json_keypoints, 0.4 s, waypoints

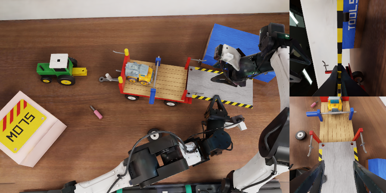R 368 -219 195, 17 67 -73, 97 -26 -1, 49. L 314 -240 99, 98 -19 0, 1 7 -100, 4. Camera 23 28 898, 36 -2 -93, -4 -100 0
{"right": {"points": [347.8, -299.1, 282.2, 334.9, -210.4, 195.4, 401.5, -228.0, 194.8]}, "left": {"points": [196.4, -216.9, 99.4, 314.2, -239.4, 86.9, 314.0, -241.0, 111.3]}}

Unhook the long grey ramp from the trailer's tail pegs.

{"right": {"points": [347.9, -299.2, 282.3, 334.7, -210.3, 195.4, 401.9, -228.1, 194.9]}, "left": {"points": [192.7, -243.1, 96.0, 310.6, -265.1, 86.1, 310.7, -265.0, 106.1]}}
